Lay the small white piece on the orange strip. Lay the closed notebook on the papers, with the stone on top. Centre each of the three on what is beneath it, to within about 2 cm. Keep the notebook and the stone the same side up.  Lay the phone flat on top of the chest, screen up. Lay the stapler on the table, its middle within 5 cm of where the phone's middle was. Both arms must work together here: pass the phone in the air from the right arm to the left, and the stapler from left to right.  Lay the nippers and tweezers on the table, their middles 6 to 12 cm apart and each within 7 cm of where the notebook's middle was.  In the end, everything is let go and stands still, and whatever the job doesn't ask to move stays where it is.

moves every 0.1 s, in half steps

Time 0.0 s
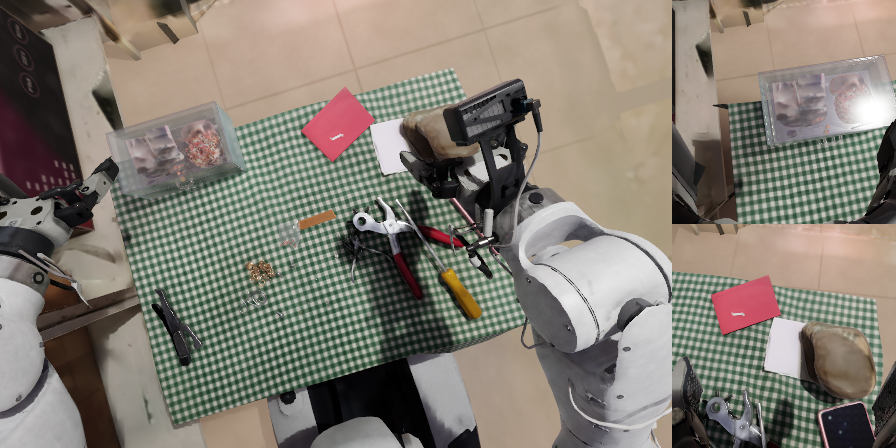C588 R538610284464556575590501543121e590606173 L414606272491557581599498513120e433599148

R484518506496488493488
R468538510491474485488
R463546515488470482482
R464544518488470482488
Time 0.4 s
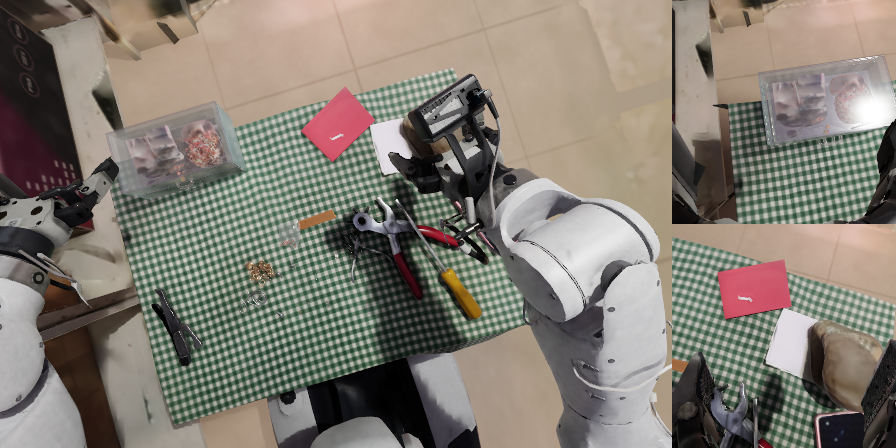C588 R532617286458564564582496558103e591605181 L414606272491557581599498513120e433599148

R462542517488470482482
R464544518488470482487
R462544517488470484481
R464544518488470482488
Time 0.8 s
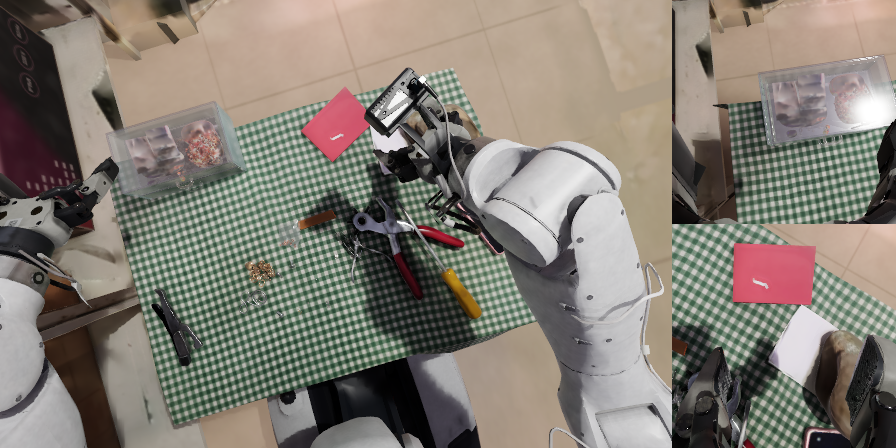C588 R524626289454575548566493575081e590603194 L414606272491557581599498513120e433599148

R464542518490470483482e494476571
R464542520490470483488e490472572
R466544520488468482481
R464544518488468482487
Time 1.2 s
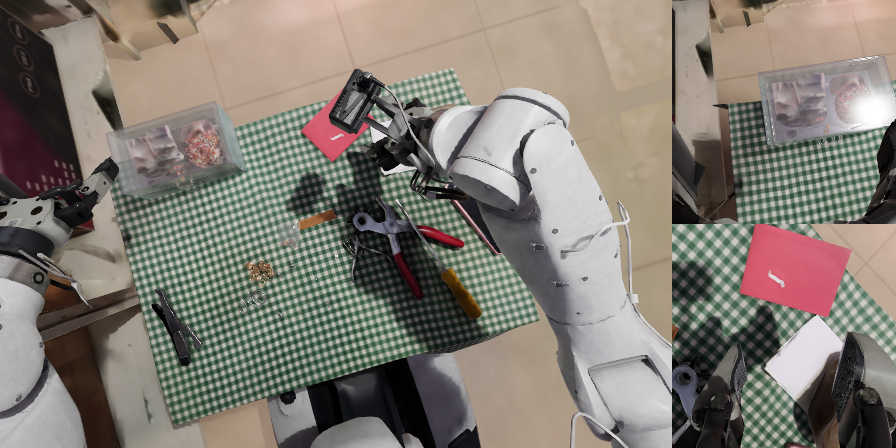C588 R517636292454583531546493588059e586598207 L414606272491557581599498513120e433599148

R462542517488470482482
R461542517488470482488
R462536517489474485482
R469530515491478487487e465456555
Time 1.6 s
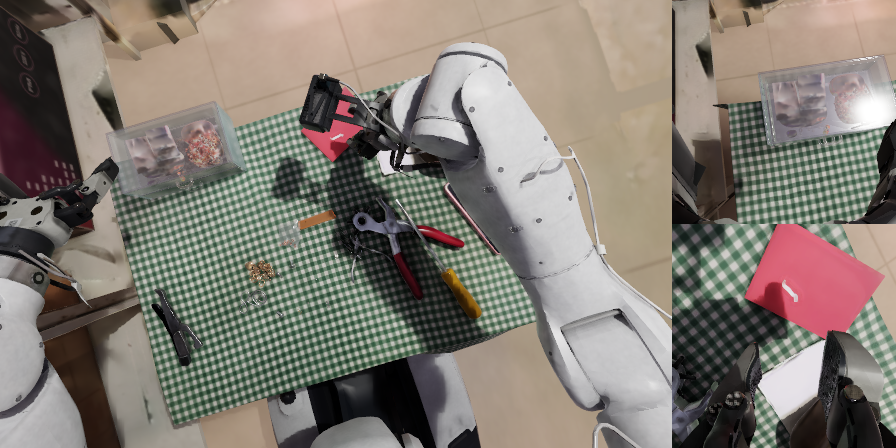C588 R510644294460590515527496596038e577592218 L414606272491557581599498513120e433599148

R474524512492482490492e473458549
R489514510496490493500
R490510506497492495489
R486512505497490495489
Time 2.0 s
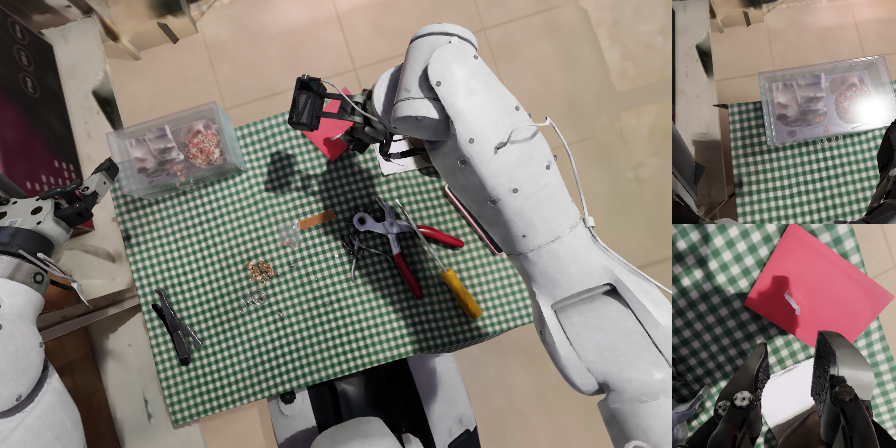C588 R507648296463593508518498598027e573586225 L414606272491557581599498513120e433599148

R486512505497490495493
R488510505497492495500e486472523
R490510506497494495500e490472524
R496510507499492496500
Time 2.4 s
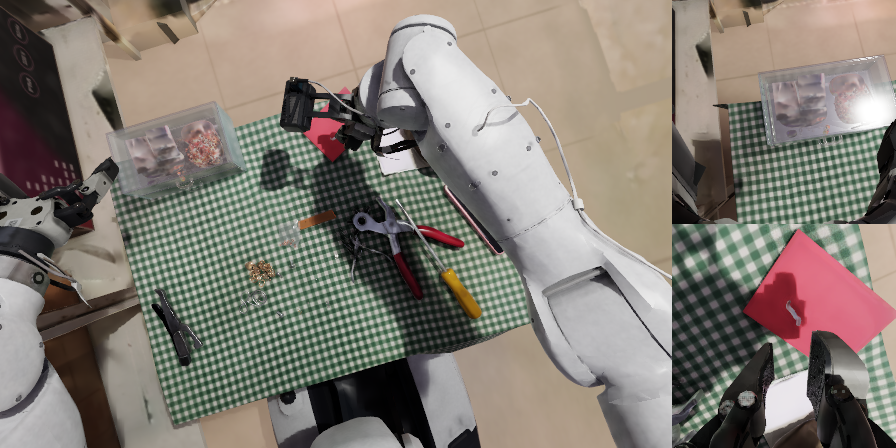C588 R505650296466594504512500599023e569581228 L414606272491557581599498513120e433599148

R494510507497492495500
R493506504497496497500
R493500502
hold
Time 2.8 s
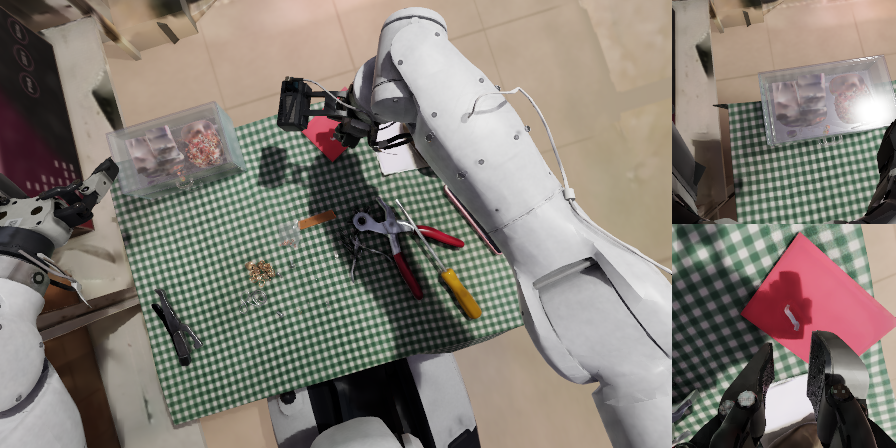C588 R504651297467594502510501600023e566579230 L414606272491557581599498513120e433599148

hold
hold
R498524501
R498544501502502501500
R501538498
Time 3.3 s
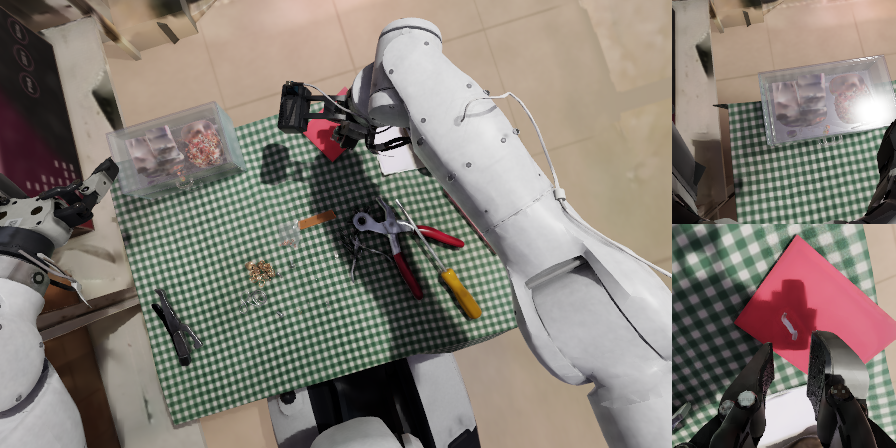C588 R503656297467594503510500599023e564578230 L414606272491557581599498513120e433599148

R501532498499504498506
R498530499499504498506
R498528501
R498522501
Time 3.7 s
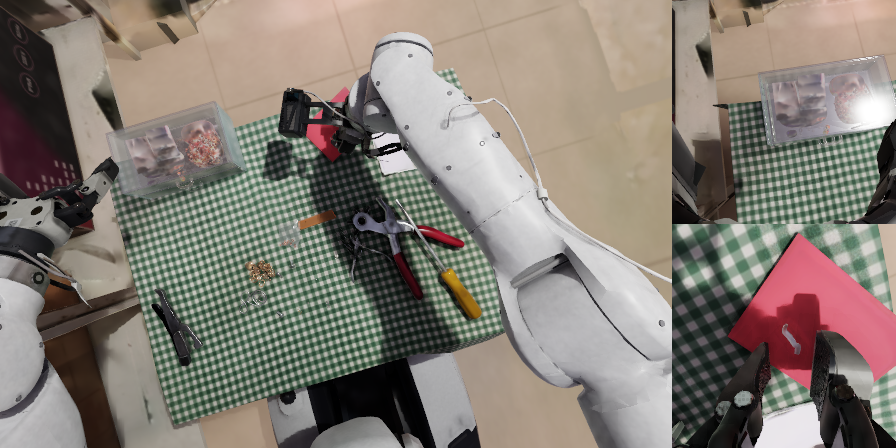C588 R503662297467595503512501599028e560577230 L414606272491557581599498513120e433599148

R499516502500502500500
R502512501
R502512501
R500514500
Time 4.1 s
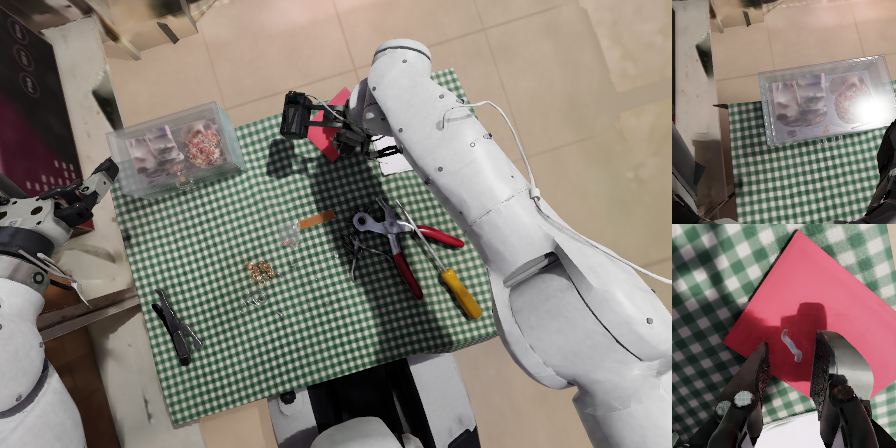C588 R503665297467594504513501599028e558576230 L414606272491557581599498513120e433599148

R499510502
R499508502
R502508501
R505508497e501494504
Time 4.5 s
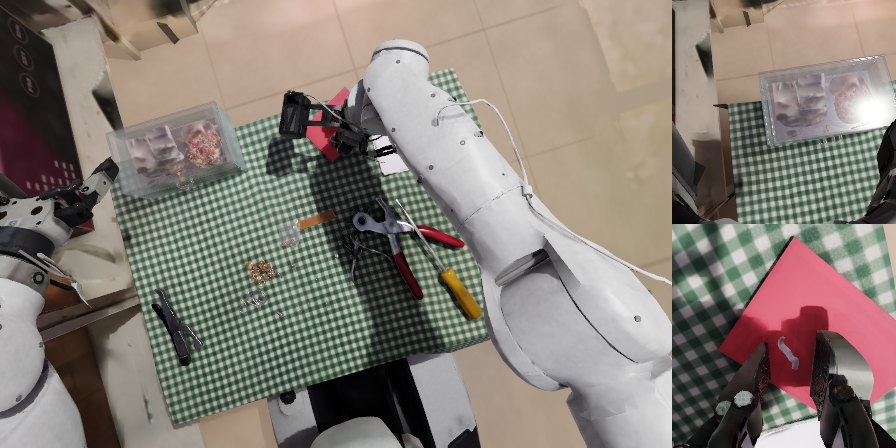C588 R502665298466594504513501599028e555574231 L414606272491557581599498513120e433599148

R505508497
R509508496
R509508498
R507508496
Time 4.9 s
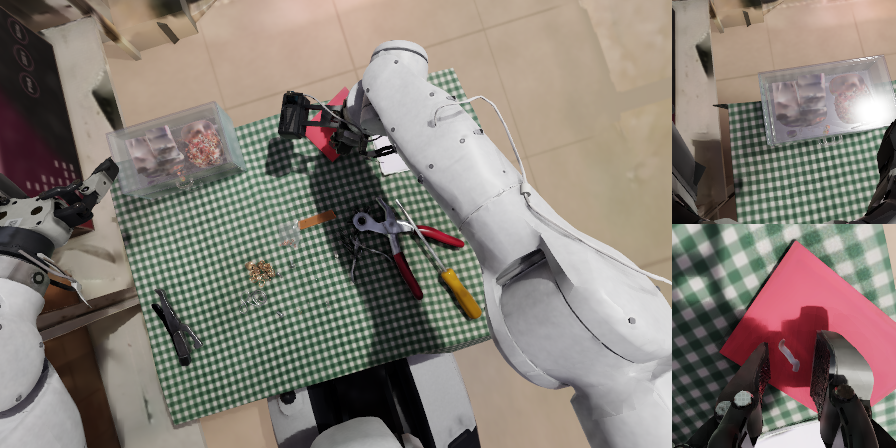C588 R502665298466594504513501599028e555574231 L414606272491557581599498513120e433599148

R509508498
R507508496
R509508496
R509508496
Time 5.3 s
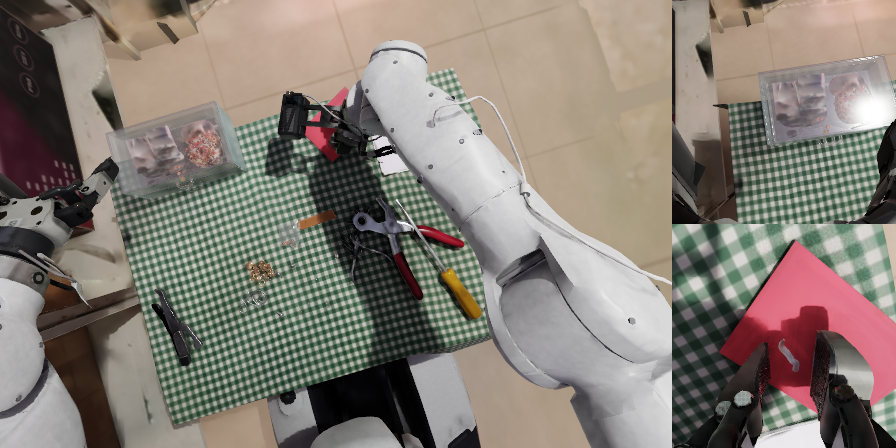C588 R502665298467594504513500599028e555574231 L414606272491557581599498513120e433599148

R509508496
R507506498
R507506498
R507506498
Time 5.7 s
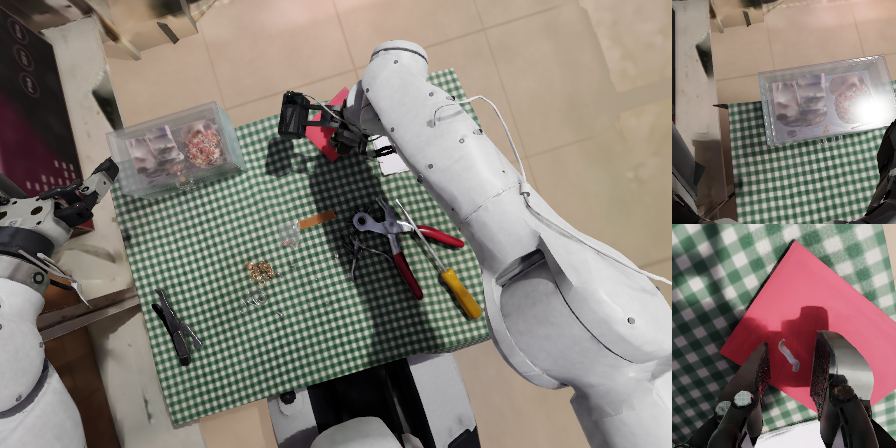C588 R502665298466594504513500599028e555574231 L414606272491557581599498513120e433599148

R507506498
R507506498
R507506498
R507504498
R507504498501500498471
R507504498501500498471
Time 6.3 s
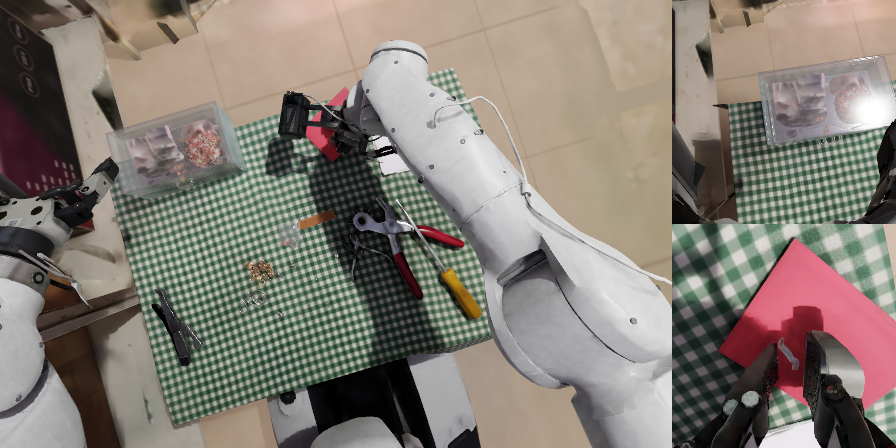C588 R502666298467594504513500599011e555574231 L414606272491557581599498513120e433599148

R505504497498500499483
R501502496
R503502497
R503502497
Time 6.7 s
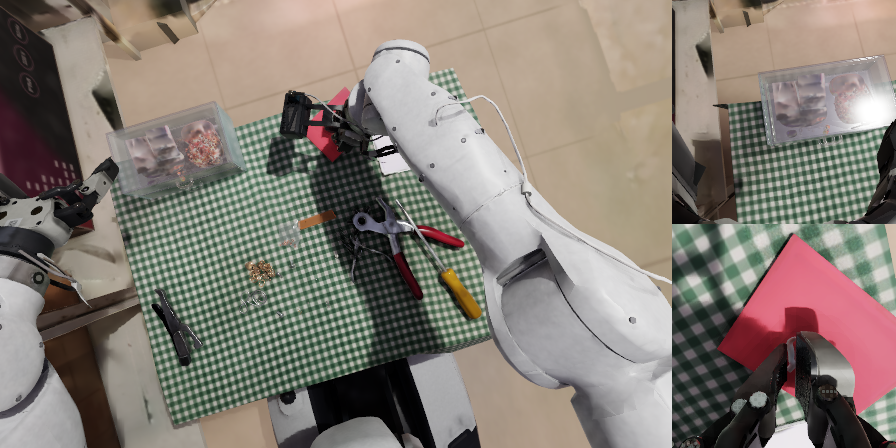C588 R502666298467594504513501599005e556574231 L414606272491557581599498513120e433599148

R501482496
R501460496
R488452476501492502496
R473456452503484505496
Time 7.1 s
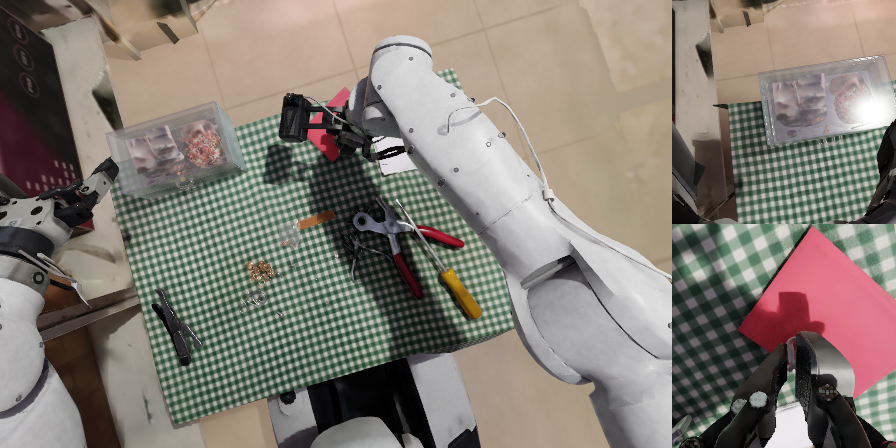C588 R503660294469595502509501600005e564578230 L414606272491557581599498513120e433599148

R479476461503488505496
R481486460501488502496
R481486447502484501496e534510495
R476486442501484502496e534508495
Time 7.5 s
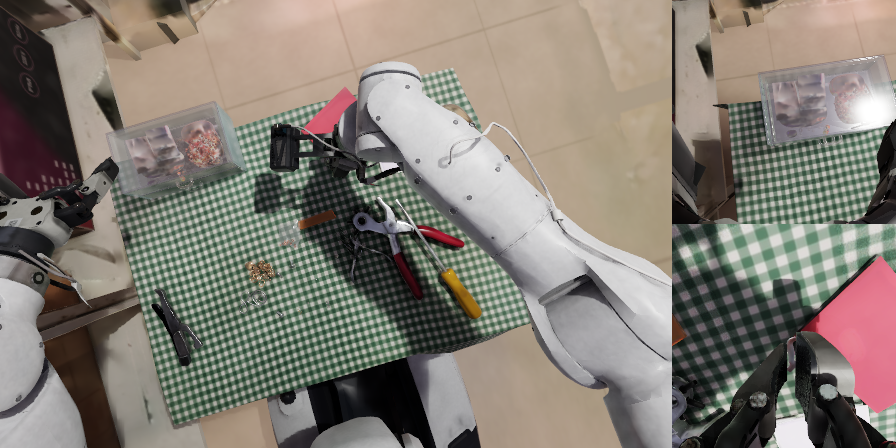C588 R499658283468595499500501600005e571583227 L414606272491557581599498513120e433599148

R482488442502482501496
R480488441499482502496
R477488444499484502496
R486490467501490502496
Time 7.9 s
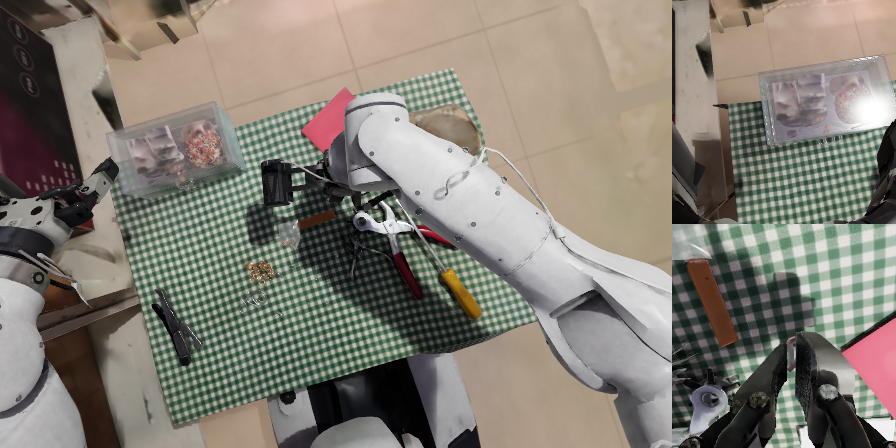C588 R496657273468595495489501599005e575585226 L414606272491557581599498513120e433599148

R488492474501492502496
R490492475502492501496
R486490474502492501496e511492507
R487490478499494502496e510490509
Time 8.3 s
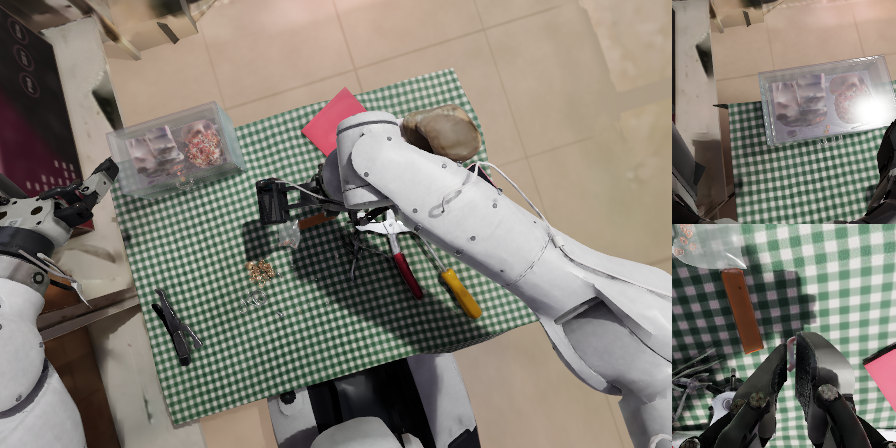C588 R494657267469595493484501599005e577585225 L414606272491557581599498513120e433599148

R493488488
R492488490501496502496
R492490490
R493494488502496501496
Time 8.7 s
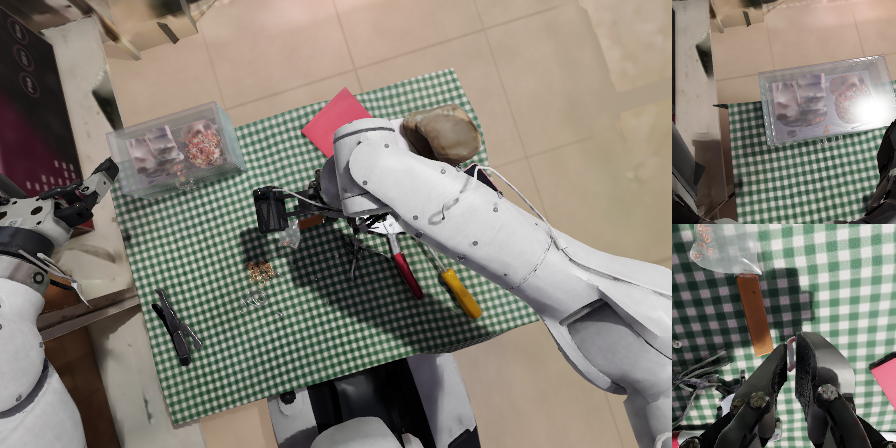C588 R493656264468595493481501598005e578585225 L414606272491557581599498513120e433599148

R493494488502496501496
R494492490e506490508
R497492497e506488510
R497490505
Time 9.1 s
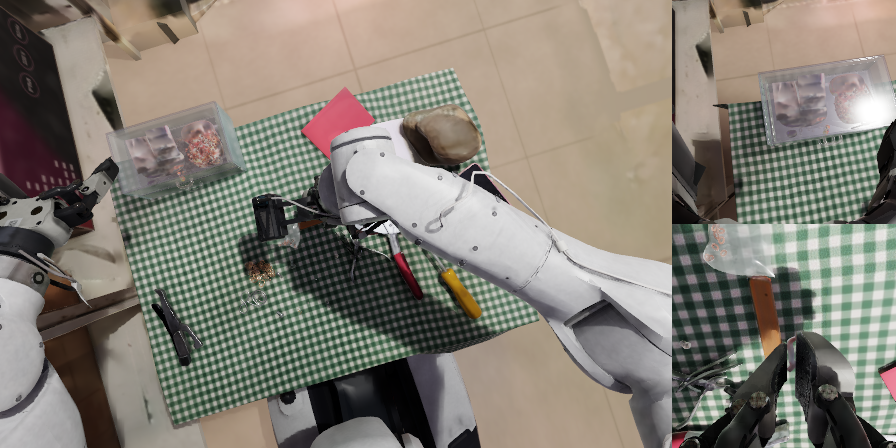C588 R493656262469595493480501598005e579584226 L414606272491557581599498513120e433599148

R495490505
R493492504
R493492502
R495494503
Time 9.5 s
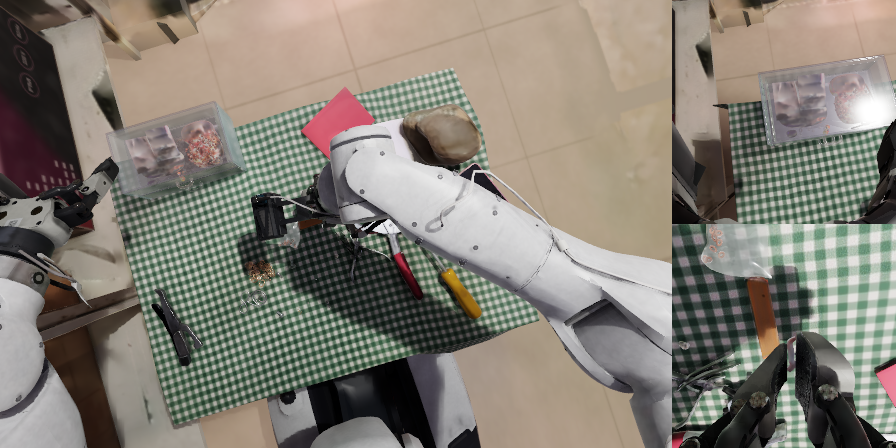C588 R493656262469595493480500598005e579584226 L414606272491557581599498513120e433599148

R498496501
hold
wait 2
R497516487500498500496
R496530476
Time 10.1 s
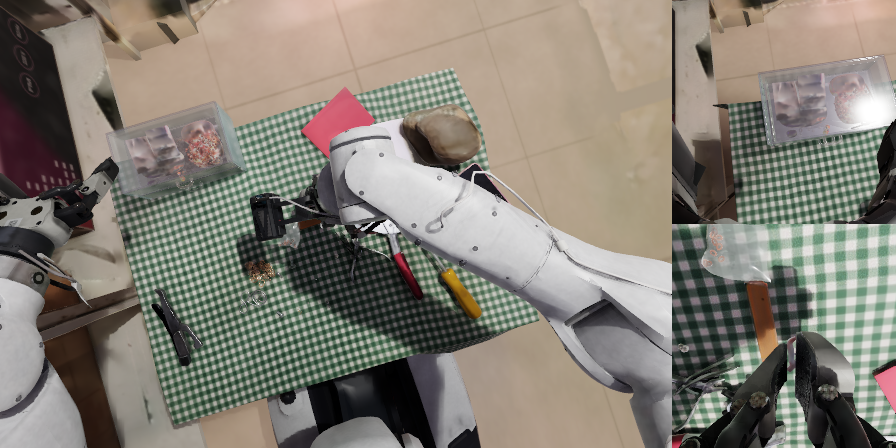C588 R492657262468594493479500598005e579584226 L414606272491557581599498513120e433599148

R498538468
R497532472
R497526479498498499496
R498522483
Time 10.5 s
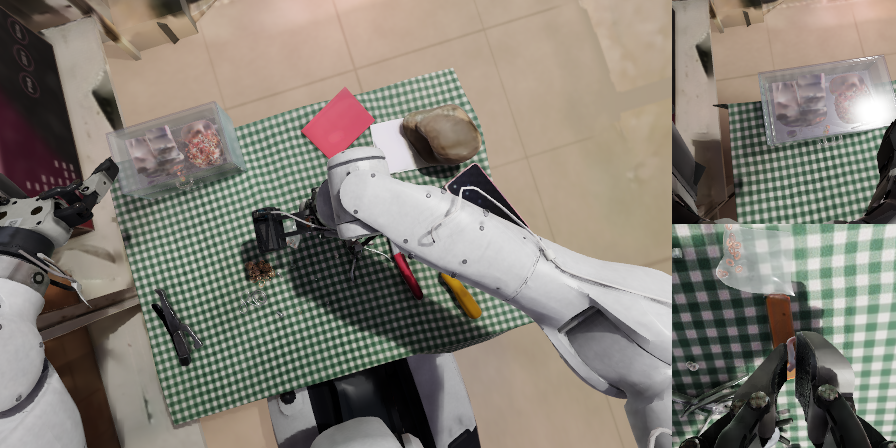C588 R492662257468594492479501598005e578586224 L414606272491557581599498513120e433599148

R501516488
R500516492
R499516496
R501518496
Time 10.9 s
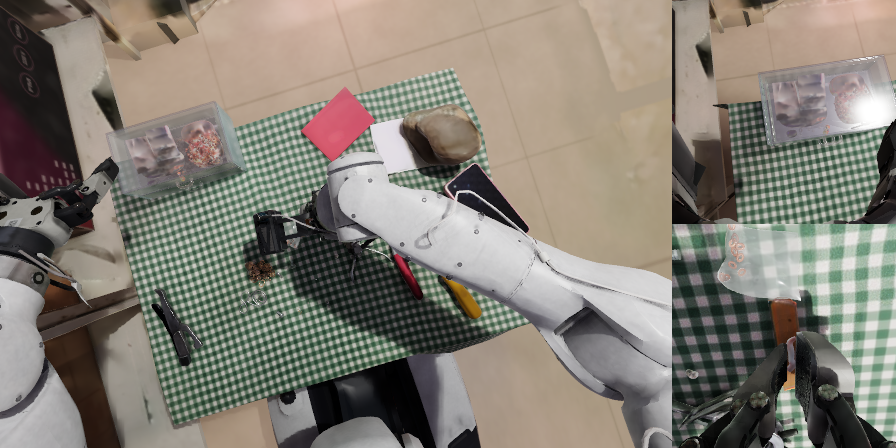C588 R492665257468594492479501598005e578587223 L414606272491557581599498513120e433599148

R501514498
R501512496
R501512496e498494506
R501510496e500494506
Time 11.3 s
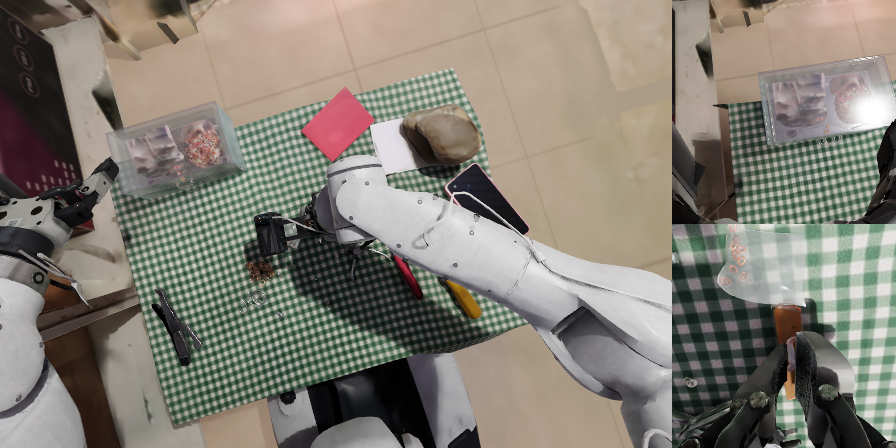C588 R491666256468594492478501598005e577587224 L414606272491557581599498513120e433599148

R503504503
R503502503
hold
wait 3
R502502501500500500514
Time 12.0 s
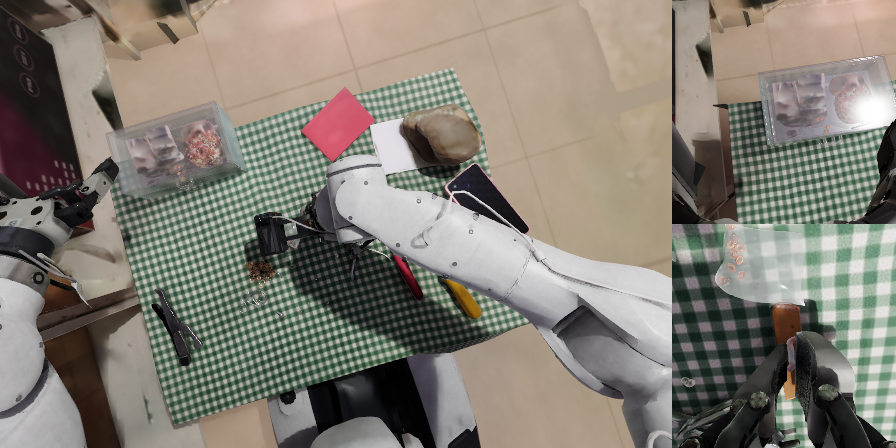C588 R491667256468594492478501598005e577586224 L414606272491557581599498513120e433599148

R502502501500500500509
R502502501500500500506
hold
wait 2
R504472509501504502500
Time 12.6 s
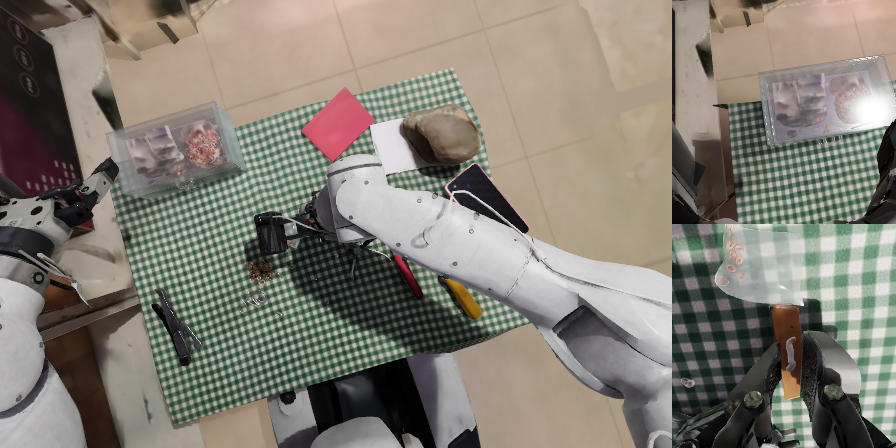C588 R492666256468594492479501598013e578586224 L414606272491557581599498513120e433599148

R507442520501508504500
R507446545501520513510
R507466568502528517510
R508486548501520513507
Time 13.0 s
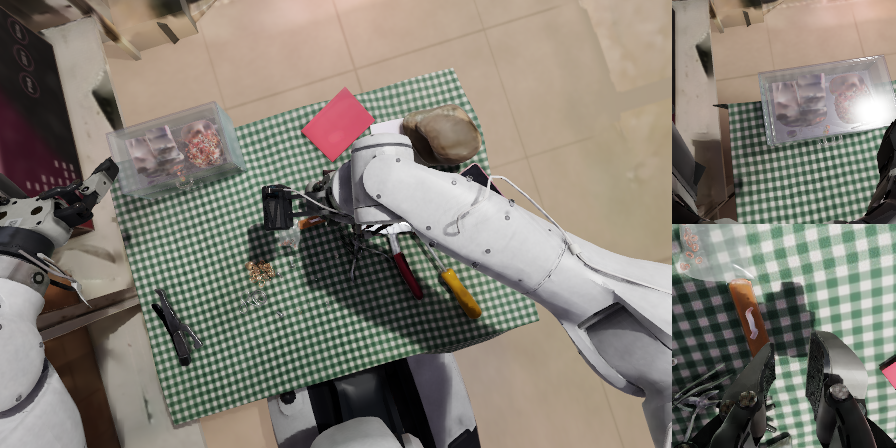C588 R495659265461592498492499600022e583585225 L414606272491557581599498513120e433599148

R509490546501520513510
R508488558500526516509
R512490549501522511506
R510490548501522513509
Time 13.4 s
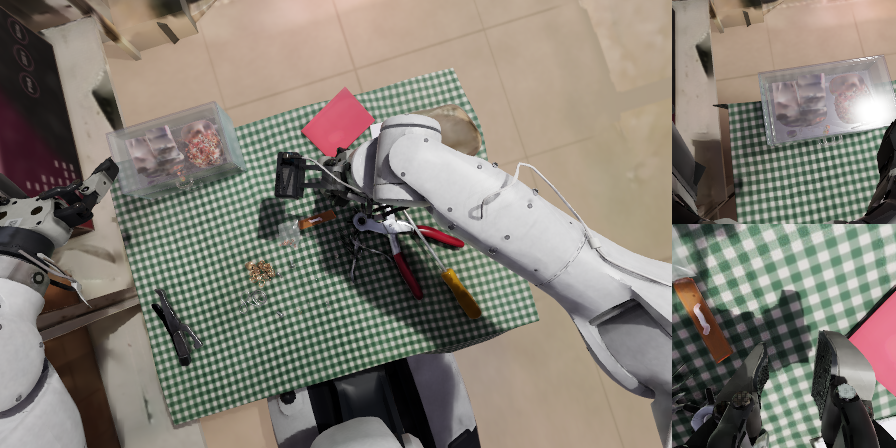C588 R497658275454589505508498600032e586584224 L414606272491557581599498513120e433599148

R508488558500526516508
R510490548501520513505
R509490546501520513509
R510490558500528516508
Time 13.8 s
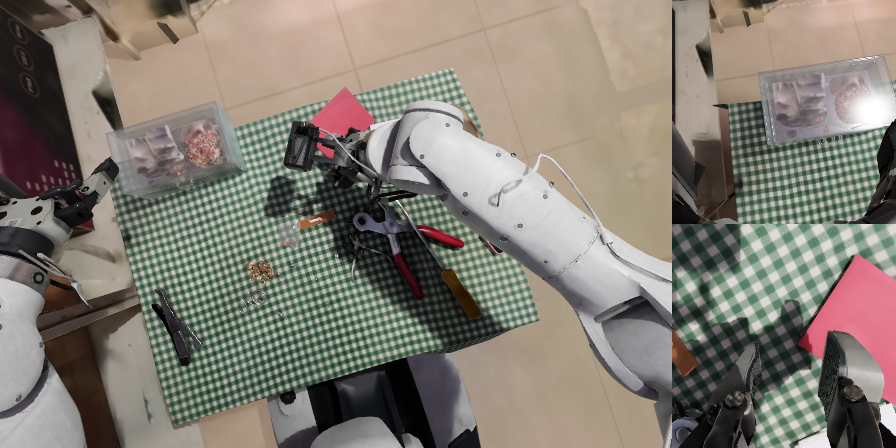C588 R500656286447584514524499597043e587585224 L414606272491557581599498513120e433599148

R510490548501522513505
R511490546501520513509
R510488558500526516509
R506490547501522513506e489508495
